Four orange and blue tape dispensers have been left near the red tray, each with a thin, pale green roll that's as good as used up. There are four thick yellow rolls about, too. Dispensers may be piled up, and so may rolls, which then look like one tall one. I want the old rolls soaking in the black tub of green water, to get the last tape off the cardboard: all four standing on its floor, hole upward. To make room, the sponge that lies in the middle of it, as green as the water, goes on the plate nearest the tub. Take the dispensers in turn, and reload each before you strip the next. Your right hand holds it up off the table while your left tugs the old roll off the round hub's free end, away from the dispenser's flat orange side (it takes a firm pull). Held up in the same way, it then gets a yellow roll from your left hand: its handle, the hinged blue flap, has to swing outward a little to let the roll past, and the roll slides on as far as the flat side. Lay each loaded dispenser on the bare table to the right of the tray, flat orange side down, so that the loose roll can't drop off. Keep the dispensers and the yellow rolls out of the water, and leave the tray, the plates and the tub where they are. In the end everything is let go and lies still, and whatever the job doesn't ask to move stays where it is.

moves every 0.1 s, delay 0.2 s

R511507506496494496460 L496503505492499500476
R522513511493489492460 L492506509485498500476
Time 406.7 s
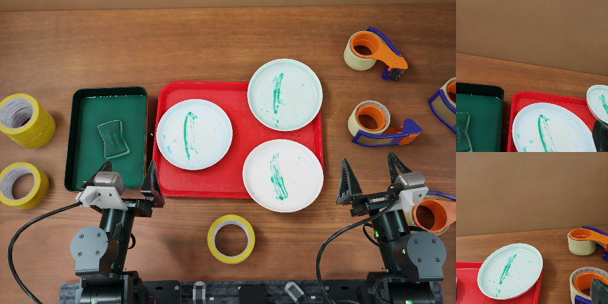C571 R557671303480506598596519519094 L454674301508512599597476495093

R524522514488481489482 L489502512481498500489
R510521511487470489500 L488491514483498501500
R506509511491466488500 L489490515483498501500
R509497512498466485500 L489491516483499502500
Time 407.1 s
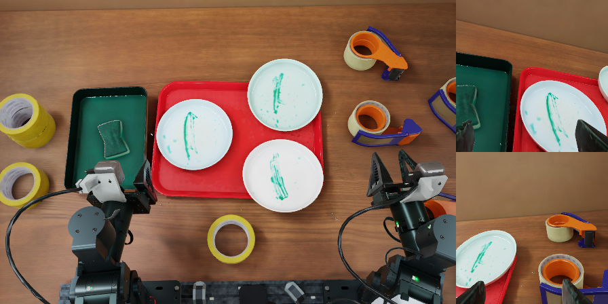C571 R570679307481520596597517515054 L452680303506534594597474503070

R515495514501467482500 L487491516484498502500
R521495516504469480500 L485490517484498503500
R528494520508471477500 L485490518484498503500
R534495523510472475500 L484490519484497503500
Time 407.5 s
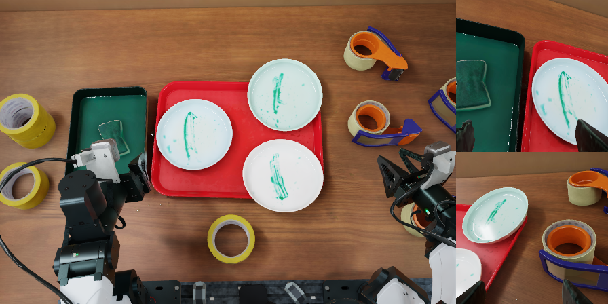C571 R577686308456541580589525537054 L449681307505558581596475512070

R538499524510473474500 L483490520485497503500
R540504525509474474500 L481491520484496504500
R542510524507476475500 L480491521484496504500
R543514522503477476500 L480493521484496504500
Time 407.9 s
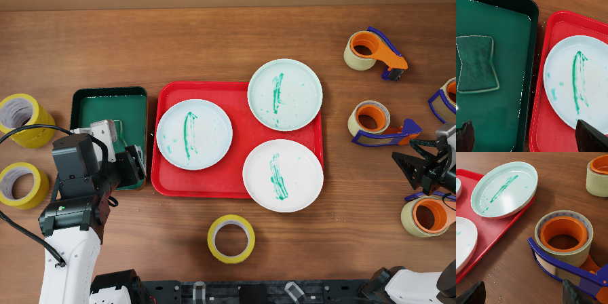C571 R587689312440551562579521558054 L447683311505578562596479519070

R544517521500477478500 L479494521484497504500
R543519520499478479500 L479495521484497504500
R531515514501484484500 L483493518491498504500
R527514511499485486500 L484493517493498504500
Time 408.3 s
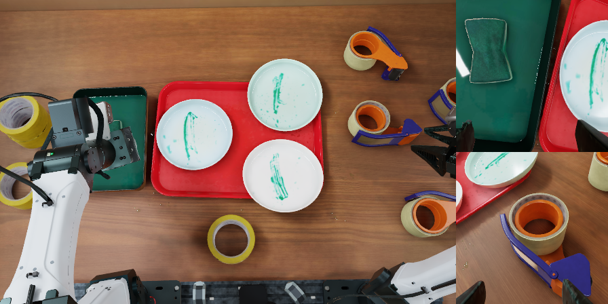C571 R600693319437563546566512575054 L443683316503592540595485527070

R525512510497487489500 L485493514492498503500
R527513513497487489500 L485495516491498503500
R518511509498490492500 L486495513495498503500
R510507507500493494500 L486495514493498503500
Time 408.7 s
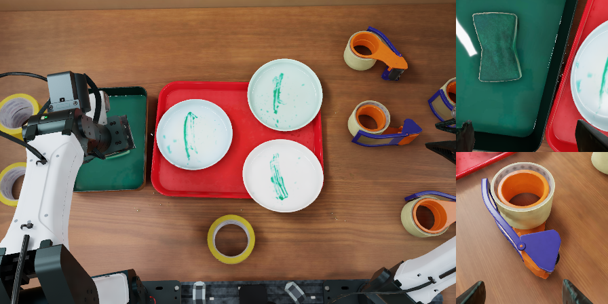C571 R610697322439572534555508583054 L441684320502597525595491530070

R504503505501496496500 L485495514490497503500
R502501505501498498500 L484497517490497503500
R502500506 L486497513495498503500
R502500506 L487496512496498503500
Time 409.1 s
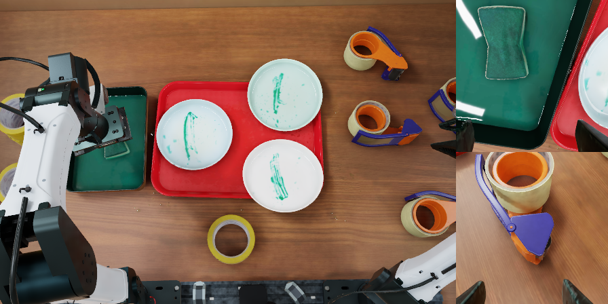C571 R613699322441575529551507586054 L439684323501599512595495532070

R501500505 L487496511495497503500
R500501503 L486498513493497503500
L486499512492497502500
L487498512495497502500
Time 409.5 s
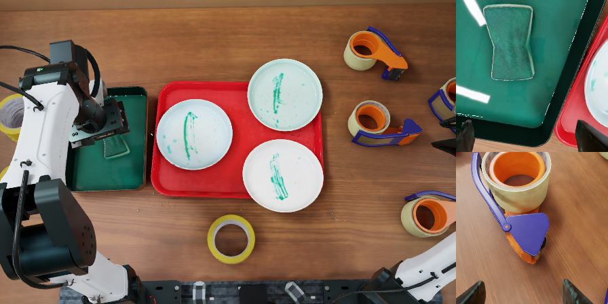C571 R614699323442576529550506586054 L437685326500600502595499532070

L489497511499497503500
L491496508501497503500
L492496506501498502500
L492496505501498502500
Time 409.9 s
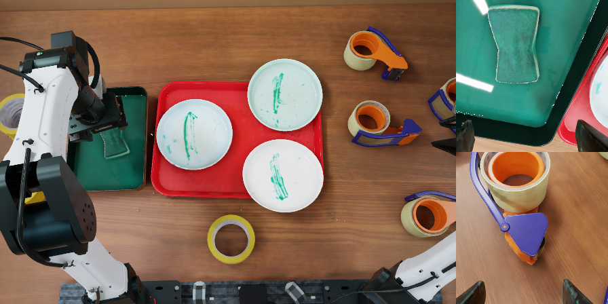C571 R614699324442576529550505587054 L436685328500600495594502533070

L493496506501498502500
L492496506501498502500
L494497504
L496499501
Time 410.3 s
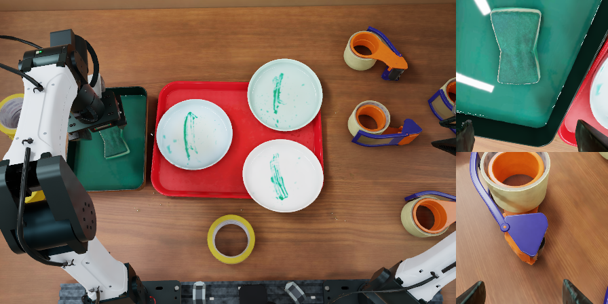C571 R614699324442576529550506587054 L435685329499600496594502534070

L498500501
hold
hold
hold
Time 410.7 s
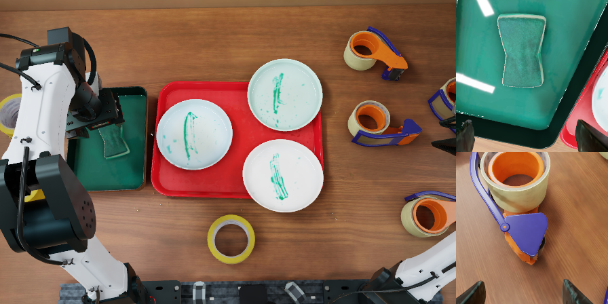C571 R614699324442576529550506587054 L434685330498600496594503535070

hold
R493510503500499501500 L498510503
R487519506 L495521506501501500500
R481528508500499502500 L493531508
R475532504498500504500 L494537503498502499500
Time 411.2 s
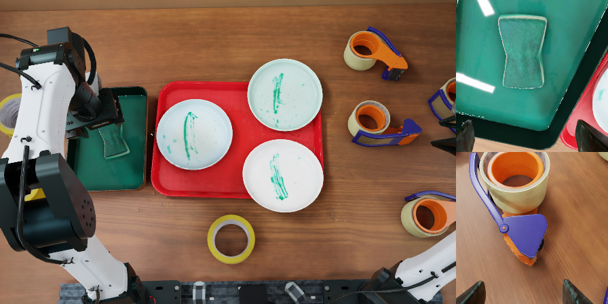C571 R614700325442576530549504587054 L433685331498600497594503535070

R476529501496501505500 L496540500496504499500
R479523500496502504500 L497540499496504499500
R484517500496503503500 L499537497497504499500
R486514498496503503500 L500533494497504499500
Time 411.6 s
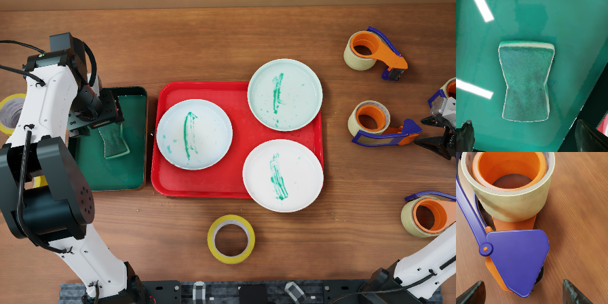C571 R608708329441575529546502589054 L431695335497600499593503536070

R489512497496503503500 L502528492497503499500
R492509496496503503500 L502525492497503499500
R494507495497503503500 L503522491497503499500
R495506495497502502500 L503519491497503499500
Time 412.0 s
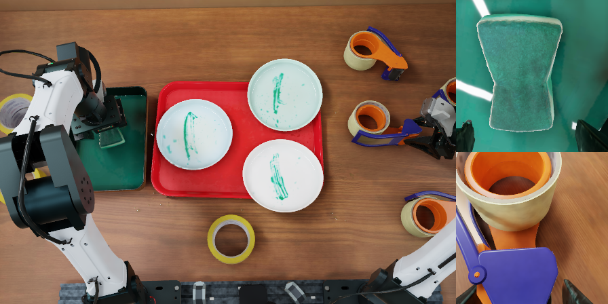C571 R604711330441575529547503588054 L430704336497600498594503535070

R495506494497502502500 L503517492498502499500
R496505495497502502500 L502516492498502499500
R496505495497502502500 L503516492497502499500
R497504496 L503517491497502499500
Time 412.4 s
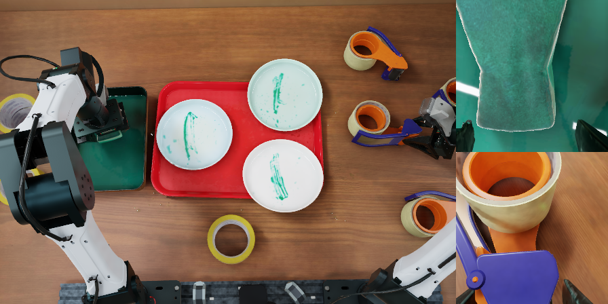C571 R604712330440575529547503588054 L430708336497600498594503535070

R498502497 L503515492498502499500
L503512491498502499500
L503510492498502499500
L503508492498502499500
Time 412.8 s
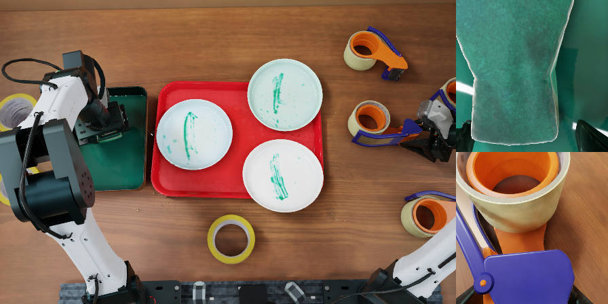C571 R603713329440575528549507587054 L430710336498600498594503535070

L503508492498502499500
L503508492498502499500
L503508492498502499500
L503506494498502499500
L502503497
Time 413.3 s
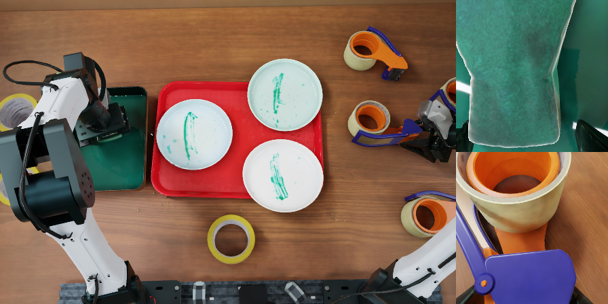C571 R603713329439574528549507587054 L430711335498600497594503535070

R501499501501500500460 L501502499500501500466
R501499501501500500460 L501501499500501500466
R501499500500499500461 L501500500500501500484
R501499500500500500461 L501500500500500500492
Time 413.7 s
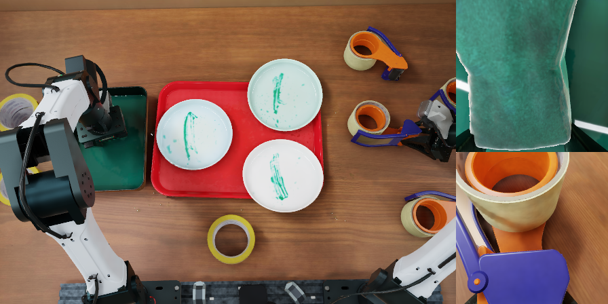C571 R603713329440575528549506587040 L430712334498600496594503533048

R501499501501500499461 L501500500500500500492
L501500500500500500492
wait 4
L501487500
L501474500
L502462503
L502453508504500501490
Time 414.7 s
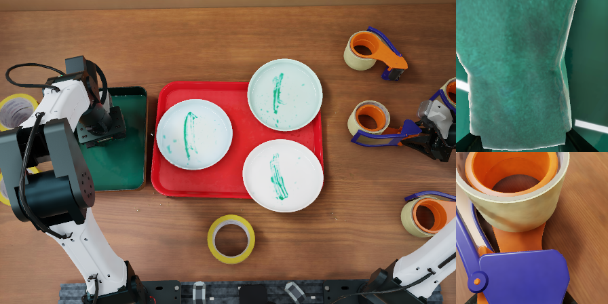C571 R603713329440574528549506587040 L430712333498600495594504533044

L510443515508502502490
L519435519510503502490
L536436520510506502490
L547441519509507502490
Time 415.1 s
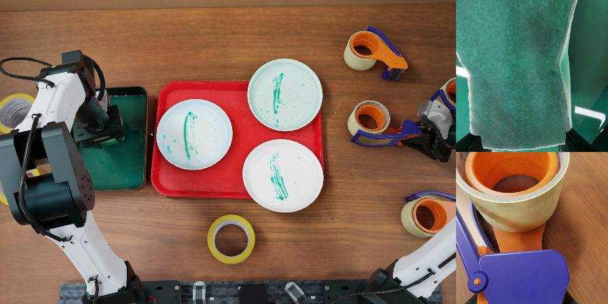C571 R603713329440574529549506587040 L432704330499599488595504532044

L549454516508506501490
L546464515508504501490
L542470513508503500490
L542478511508503500490
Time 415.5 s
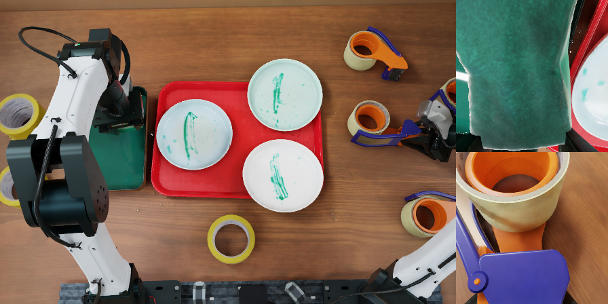C571 R603713329440574529549506587040 L447692332498599490598505521044

L542486511507503500490
L542491509506503500490
L540500510506503499490
L538509511505502499490
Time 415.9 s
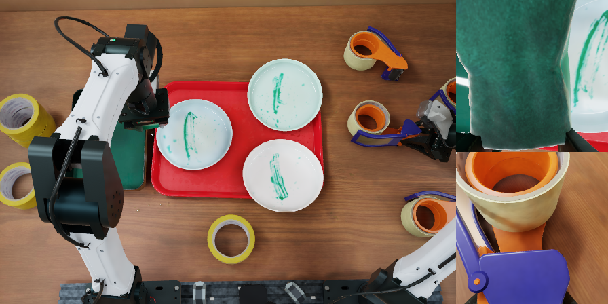C571 R603713329440574529549506587040 L460691332496600491599505514044

L536517507503502500490
L531525502500502500490
L526527500
L519524499499500500490
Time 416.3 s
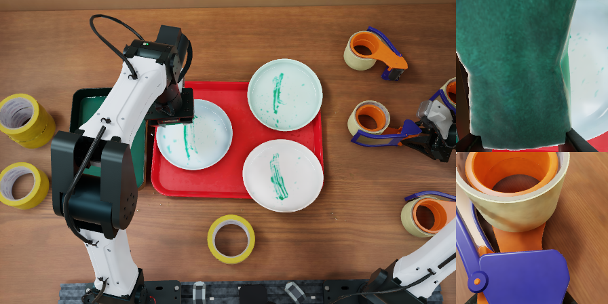C571 R603713329440575529549506587040 L472694335497600497600504509044

L514518499
L510514499
L508513500
L506513500
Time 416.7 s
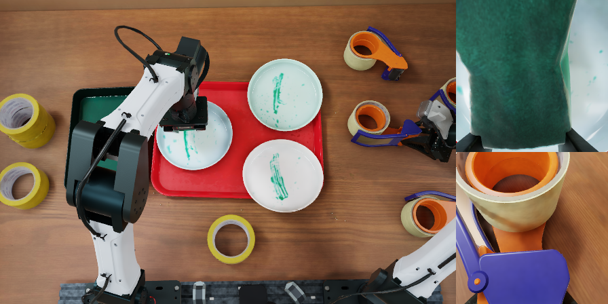C571 R603713329440575529549506587040 L477702335496600496600504507044

L505511499500500500490
L505507499
L505506499
L505508499
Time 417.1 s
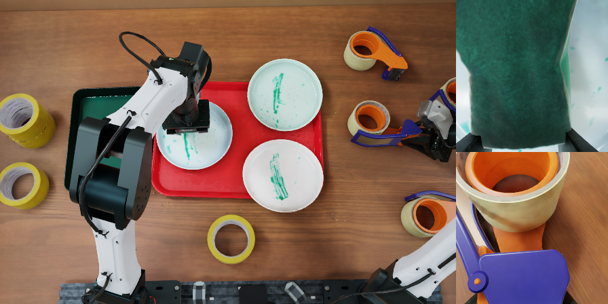C571 R603713329440575529549506587040 L478706335496600497600504507044

L505510499
L505511498
L504509497
L504507496
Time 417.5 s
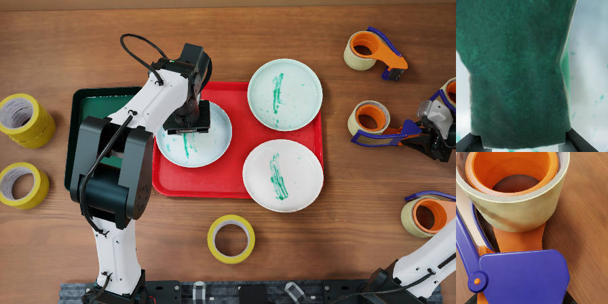C571 R603713329440575529549506587040 L478708335497600498600503507044

L504506496
L504506496
L504506496
L504506496
L504505496
L503505497
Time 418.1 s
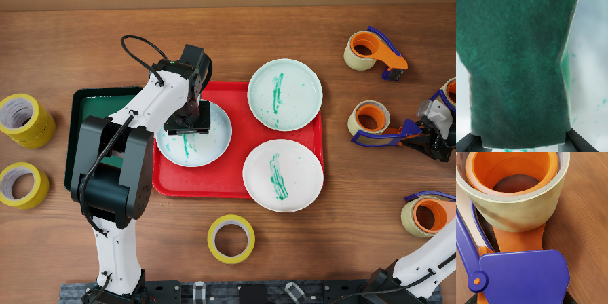C571 R603713329440575529549506587040 L478708335496600498600504508044

L502504497498500500522
L502503497498500499522
L501500499499500499514
L500492504
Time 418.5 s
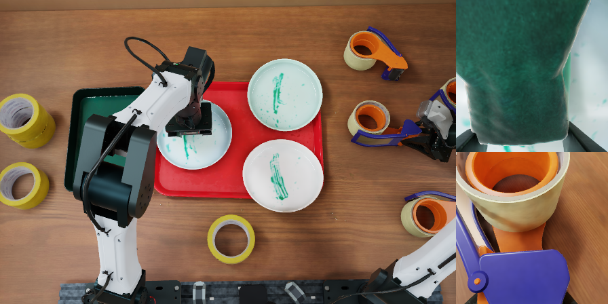C571 R603713329440575529549506587040 L479711335495600496600505508058

L499491505
L499491506503500500500
L499491506503500500500
L499491506503500500500
L500491506503500499500
L500492506503500499500
L501492505503500499500
L501493505
L501495503
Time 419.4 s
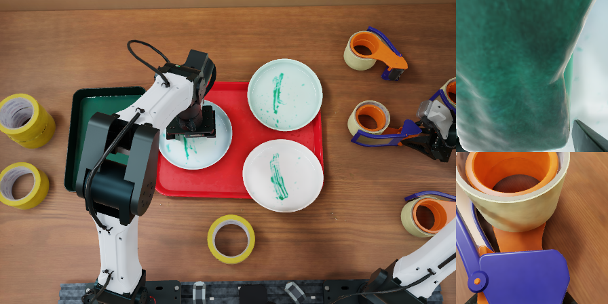C571 R603713329440575529549506587040 L479712334496600495600505507065

L500498501
L500500500
hold
hold
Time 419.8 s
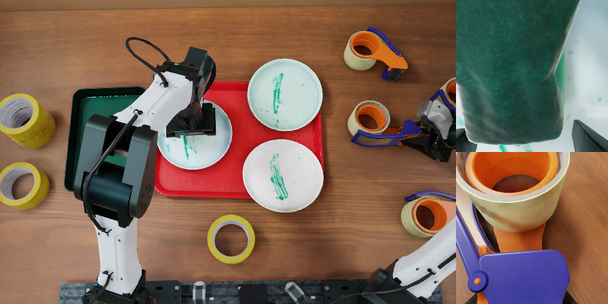C571 R603713329440575529549506587040 L480710335496600497600504507065

R500489500 L500488499
R500478500 L500475499
R497468501500499500490 L502463501503500500500
R496461505 L505457503506500500500
R484456506504497499490 L509451496510500502460
R473452505505496498490 L514447491513500503460
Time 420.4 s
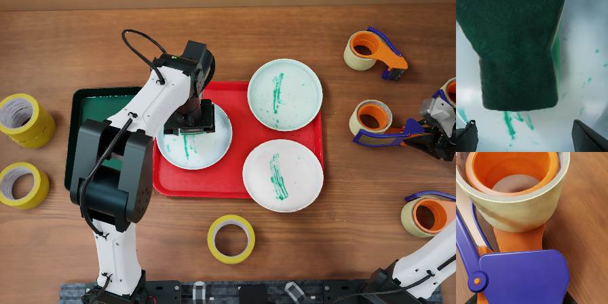C571 R603707328440576527548508587040 L479702334496600496600504507065

R460450505505494498490 L516442487515500504471
R453450502505494499490 L513442485515499505489
R448457499503494500490 L511443486515497506495
R445463496502495501490 L512443488516497506500
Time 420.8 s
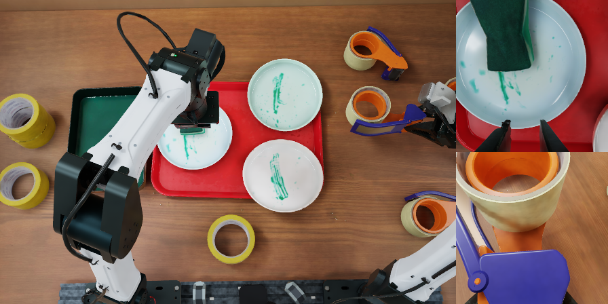C571 R595692330443577529543498590040 L485683329497599510600503504018

R448472495501496502490 L510449491515496506500
R453478495500497503490 L507455494514496505500
R459483497500497503490 L505461496512495505500
R459488497500497503490 L502477499508496505500
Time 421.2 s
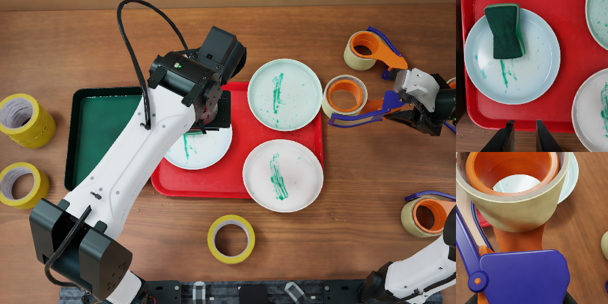C571 R579678331444578529534489593040 L490664323494596526600506503016

R457490497501496503490 L500490502505496504500
R456491496500496503490 L497500503502496503500
R455494497501496504490 L498502503501497503500
R454498497501496504490 L499503502501498502500
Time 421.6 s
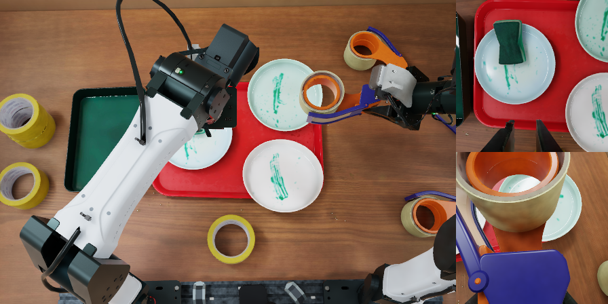C571 R566672331443577530527483595040 L491656321491594533600507505016

R455501495500496505490 L499503502501498502500
R455506494499496505490 L500503502
R455509495499496505490 L500503502
R455512495499495505490 L500503502
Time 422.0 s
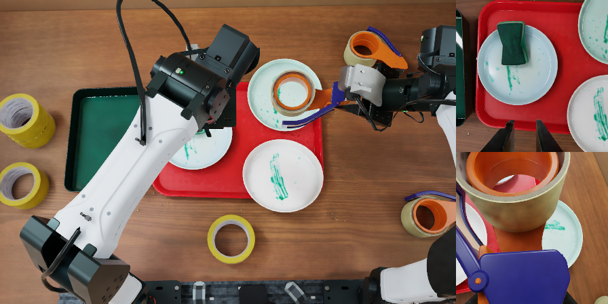C571 R552670333440574532520475595040 L491656322490594534599508507016

R456517494498495505490 L501504501
R459520494498496506490 L501504501
R463521493498496505490 L501504501
R473517493496498504490 L501504501
